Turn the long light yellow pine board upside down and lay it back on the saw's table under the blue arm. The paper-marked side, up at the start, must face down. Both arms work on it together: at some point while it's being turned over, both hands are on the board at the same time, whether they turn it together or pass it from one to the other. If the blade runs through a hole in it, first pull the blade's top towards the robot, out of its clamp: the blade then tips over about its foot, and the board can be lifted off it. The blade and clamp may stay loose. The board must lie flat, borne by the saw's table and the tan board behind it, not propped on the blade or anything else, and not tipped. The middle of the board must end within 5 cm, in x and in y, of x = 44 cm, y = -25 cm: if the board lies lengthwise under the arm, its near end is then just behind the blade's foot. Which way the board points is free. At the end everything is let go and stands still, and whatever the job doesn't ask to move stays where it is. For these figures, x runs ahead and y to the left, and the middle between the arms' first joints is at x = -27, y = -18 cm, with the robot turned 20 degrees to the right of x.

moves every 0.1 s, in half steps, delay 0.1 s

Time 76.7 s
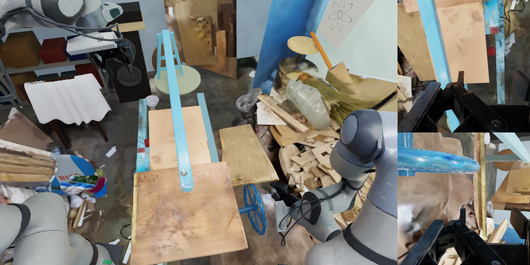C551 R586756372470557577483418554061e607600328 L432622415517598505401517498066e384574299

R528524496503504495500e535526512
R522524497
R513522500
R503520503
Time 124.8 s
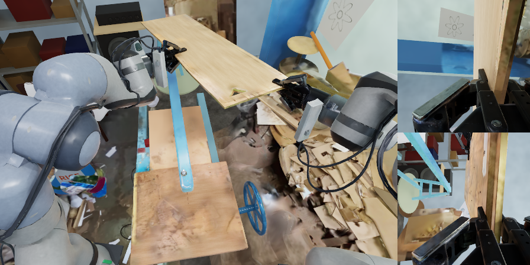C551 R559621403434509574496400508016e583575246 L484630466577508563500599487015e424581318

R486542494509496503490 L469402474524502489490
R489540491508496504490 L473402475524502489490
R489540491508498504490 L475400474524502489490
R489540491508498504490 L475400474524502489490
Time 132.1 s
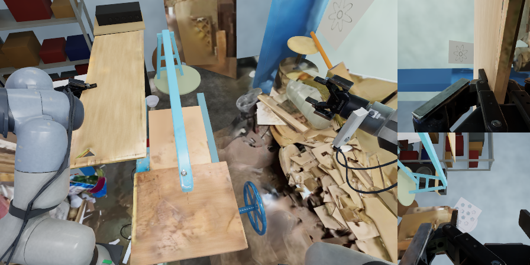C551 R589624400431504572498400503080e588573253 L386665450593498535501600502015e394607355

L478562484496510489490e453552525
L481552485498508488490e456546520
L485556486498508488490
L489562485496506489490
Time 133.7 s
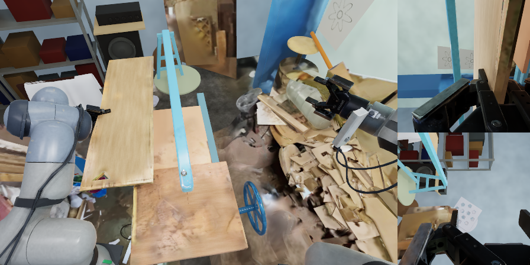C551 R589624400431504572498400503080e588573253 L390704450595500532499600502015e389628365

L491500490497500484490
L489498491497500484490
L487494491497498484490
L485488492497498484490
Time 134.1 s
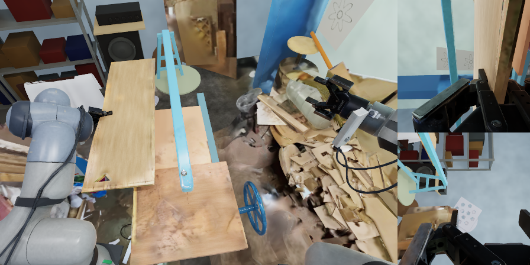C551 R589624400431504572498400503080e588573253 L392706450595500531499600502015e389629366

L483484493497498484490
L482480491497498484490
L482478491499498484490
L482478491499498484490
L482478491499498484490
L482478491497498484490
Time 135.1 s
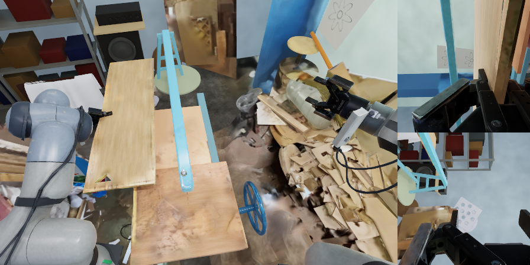C551 R589624400431504572498400503080e588573253 L391707450594499533500600502015e388630366

L492480488498502486490
L492480488498502486490
L505492488496500487490
L515502489495500485490
L538522488495500485490
L555538489493498485490
L551536489495498489490
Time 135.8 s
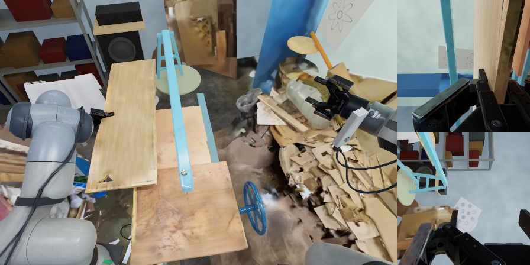C551 R589624400431504572498400503080e588573253 L394709450595497532502600502015e389631366

L562538489495496491490
L567534488495494491490
L557520487495494491490
L564514484495494491490
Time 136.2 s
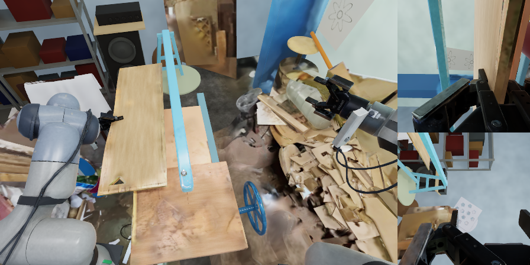C551 R589624400431504572498400503080e588573253 L403717451594497533503600501015e392634367

L572508484495494491490e524476495
L560502484495494491490e517474495
L565500480495494491490
L571496478497494490490
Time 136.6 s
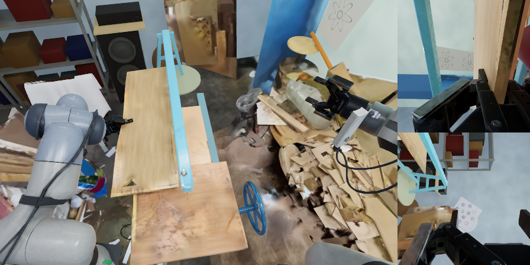C551 R589624400431504572498400503080e588573253 L414722451594497533503600500015e397634368

L558488478498494492490
L557490474498494492490
L552492471496496493490
L534502473496494495490
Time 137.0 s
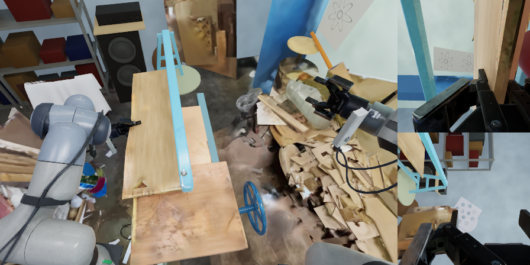C551 R589624400431504572498400503080e588573253 L425726451594497534503600500015e401634368

L517510474496494495490
L503520476497494497490
L495522476497496499490
L492520480
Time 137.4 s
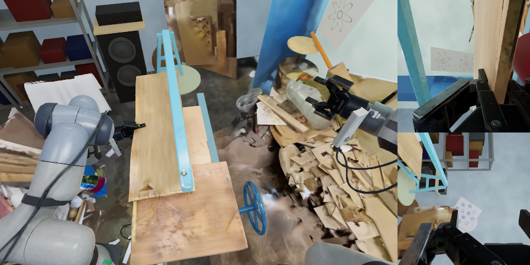C551 R589624400431504572498400503080e588573253 L428730450594499535501600500015e403634368

L494520479e486506502
L495516478499498496490e486506502
L498514480
L495518478
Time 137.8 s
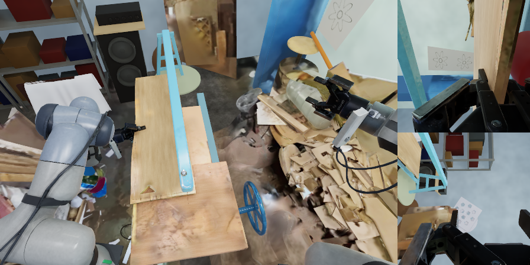C551 R589624400431504572497400503080e588573253 L428733449593500536500600501015e403636368

L497522476497500497490
L497528476
L496534474497500499490
L496534474
L496534474
L496534474
L496534474
L496534474
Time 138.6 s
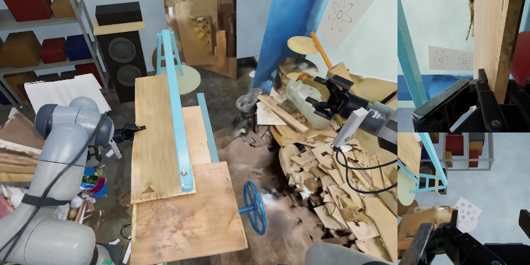C551 R589624400431504572497400503080e588573253 L428733449593499536501600501015e402636368

L496534474
L496534474
L497534476
L497534476497502505490
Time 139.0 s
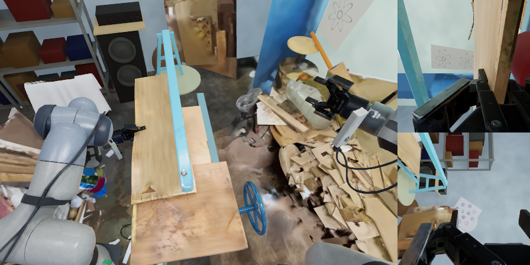C551 R589624400431504572497400503080e588573253 L428733448593497537503600501015e401636368

L497534478496502508490
L498534480496502508490
L498534480496502508490
L497524482496502508540
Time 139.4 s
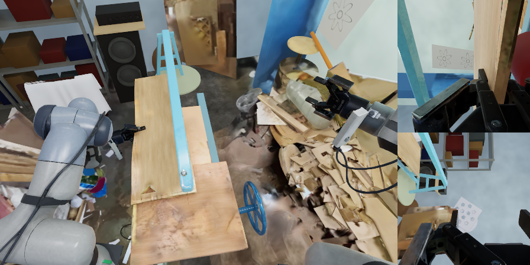C551 R589624400431504572497400503080e588573253 L428733448593497537503600501015e401636368

L496512487496502508540
L491514499496516508540
L488520514495530510540
L486520529493544511540
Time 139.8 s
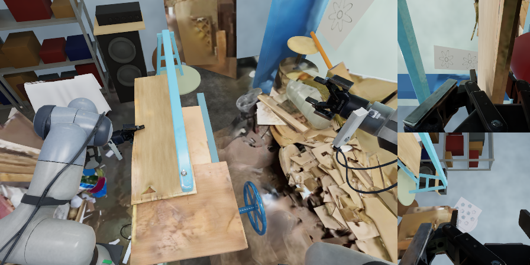C551 R589624400431504572497400503080e588573253 L428732447594495535504600503044e400638369

L482522543491552513529
L502528539489542512517
L525532528489530512505
L548534514487520512500
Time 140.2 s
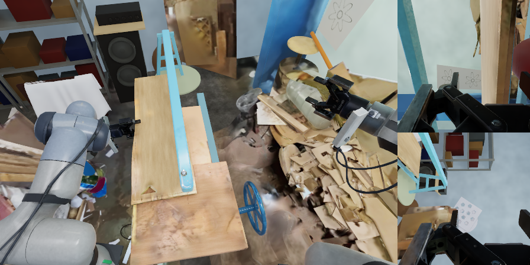C551 R589624400431504572497400503080e588573253 L426731452598495519504600506079e396646370

L562528506487514512500
L569520506485510513500
L580516507485508513500
L586516507485508513500e537480499
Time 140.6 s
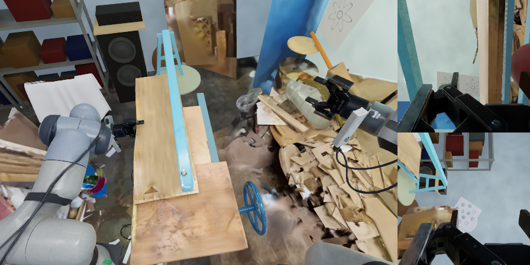C551 R589624400431504572497400503080e588573253 L431733452599494514505600506079e397650370

L586516509485506513500e537478499
L576514510488504514500
L559512507488504516500
L500500500500500500500
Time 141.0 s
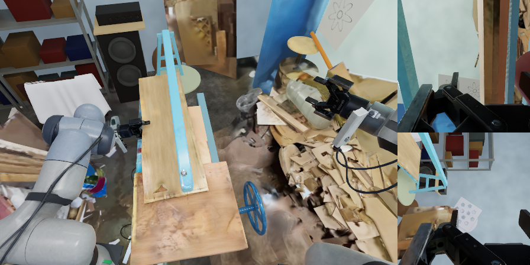C551 R589624400431504572497400503080e588573253 L438733451599492513508600506079e399650370

L500500500
hold
L499506504
L502508508495498506500
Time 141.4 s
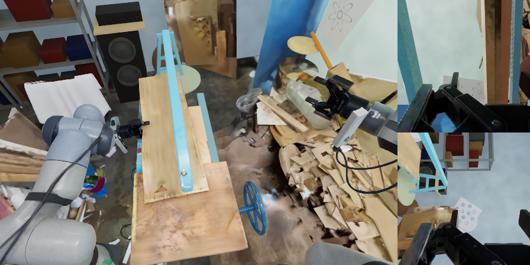C551 R589624400431504572497400503080e588573253 L438732450599489512510599508079e399651370

L503508510494500506500
L503508510494500506500
L503508510494500506500
L503508510494500506500
L503508510494500506500
L503508510494500506500
L502508508495500506500
L504504507495500504500
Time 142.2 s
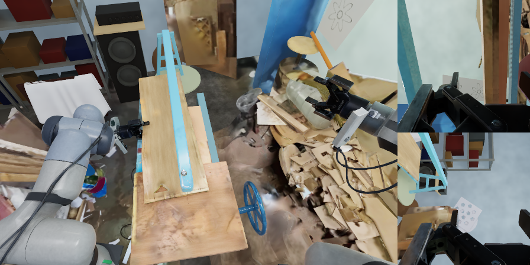C551 R589624400431504572497400503080e588573253 L438733451599490513509599507079e399651370

L504502505
L504500505
L504500505
L512500505
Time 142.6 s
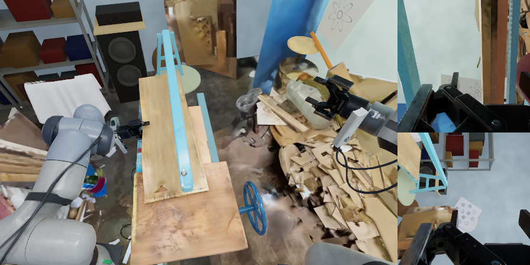C551 R589624400431504572497400503080e588573253 L438733451599491513509599506079e399651370

L518500505
L529500506
L533500506
L542500506
L549500508
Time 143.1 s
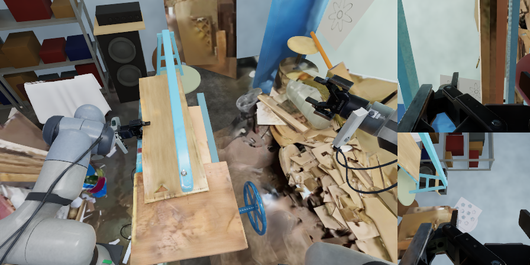C551 R589624400431504572497400503080e588573253 L439734451599491513508599506079e399651370

L550500507
L550498506
L548498506
L545496505
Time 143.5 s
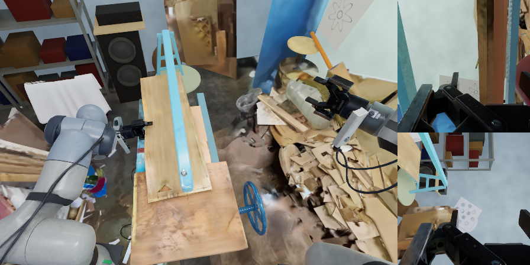C551 R589624400431504572497400503080e588573253 L442734451599491513508600506079e401651370

L545496505
L545496505
L539496505
L535494504
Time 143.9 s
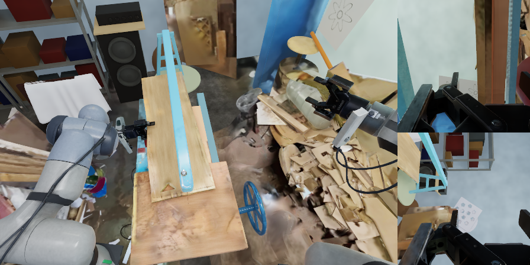C551 R589624400431504572497400503080e588573253 L445735452599491512508600506079e402651370

L528494504
L526494502
L526492502
L526492502
L526492502
L524492503
L500492500
L476492497
L445492492
L417492488
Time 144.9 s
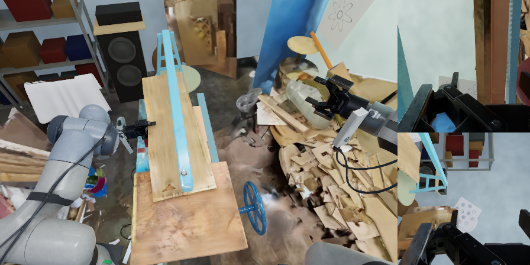C551 R589624400431504572497400503080e588573253 L444735452599492513507600506079e401651370

L396492482
L420494479
L420500472
L424504471500506500500
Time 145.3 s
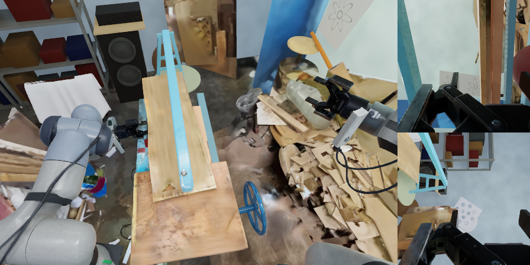C551 R589624400431504572497400503080e588573253 L432734452598492516507600506079e397651370

L415506470500508500500
L431506473500508500500e450518494
L425504473500510500500e443522492
L425502475502510499500
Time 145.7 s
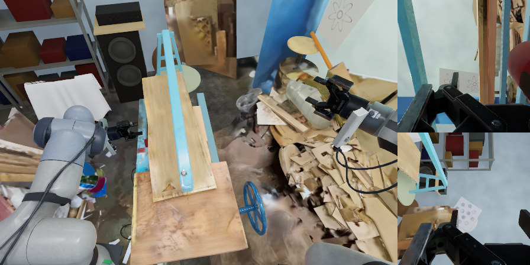C551 R589624400431504572497400503080e588573253 L421734450598492517507600506079e391651370

L428500478501508497500
L437500478501508497500
L434486476499510498500
L430470476499510498500
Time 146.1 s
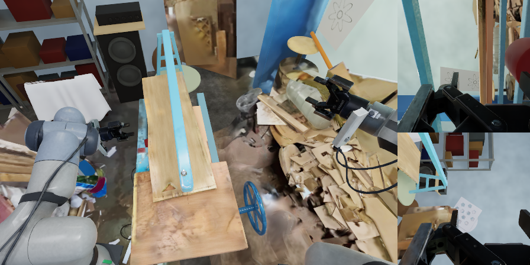C551 R589624400431504572497400503080e588573253 L411734449598492517507600506079e385653369

L447472477500510500500
L466482479500510500500
L486492481498510501500
L497496484498510501500
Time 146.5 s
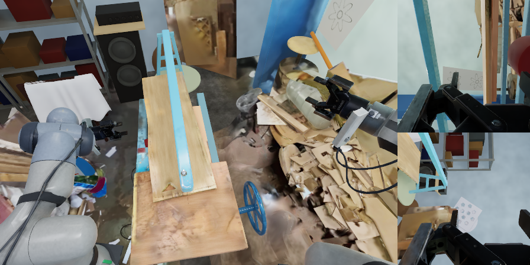C551 R589624400431504572497400503080e588573253 L403731448598491517508599507079e381653368

L499498484498510501500
L499498484498508501500
L499498484498508501500
L499498484500508500500
L499498484500508500500
L499498484500508500500
L499498484500508500500
L499498484500508500500
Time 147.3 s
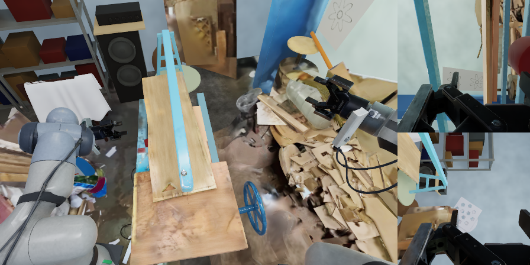C551 R589624400431504572497400503080e588573253 L403730448598491516508599506079e381653368

L498500486500508500500
L497500490
L494502494
L494504495
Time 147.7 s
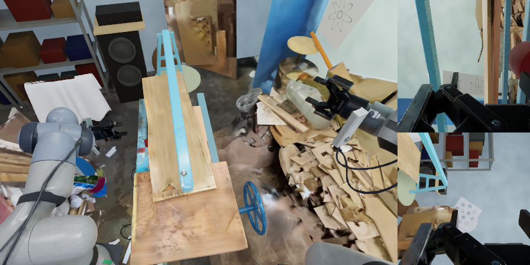C551 R589624400431504572497400503080e588573253 L404730446599491513508599506079e381653368

L494504495
L494504495
L494504495
L494504495
L494504495
L495504497
L496504499
hold
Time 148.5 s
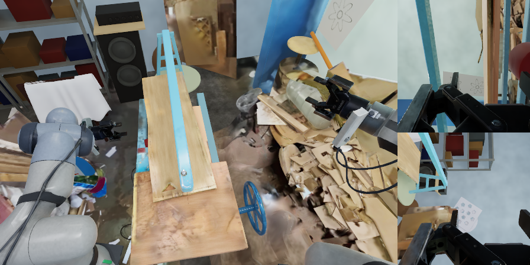C551 R589624400431504572497400503080e588573253 L403730446599491513508599506079e380653368

hold
hold
hold
hold
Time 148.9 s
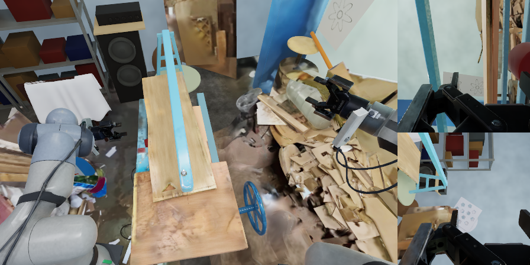C551 R589624400431504572497400503080e588573253 L403730446599491512508599506079e380654368

hold
hold
hold
hold
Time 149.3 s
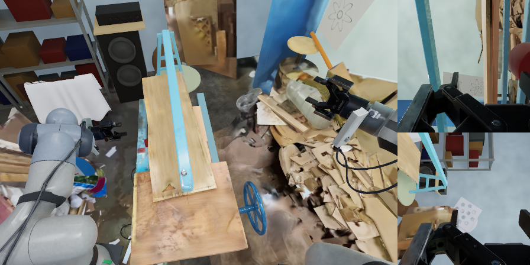C551 R589624400431504572497400503080e588573253 L403730446599491512508599506079e380654368

hold
hold
hold
hold
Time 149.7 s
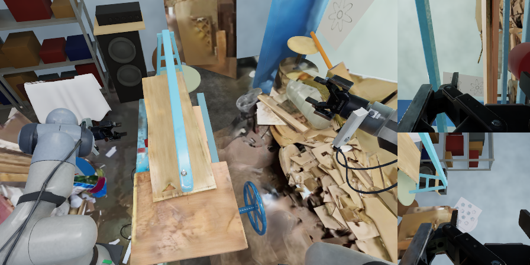C551 R589624400431504572497400503080e588573253 L403730446599491512508599506079e380654368

hold
hold
hold
hold
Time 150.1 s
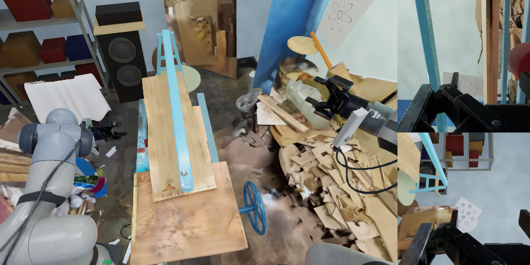C551 R589624400431504572497400503080e588573253 L403730446599491512508599506079e380654368

done
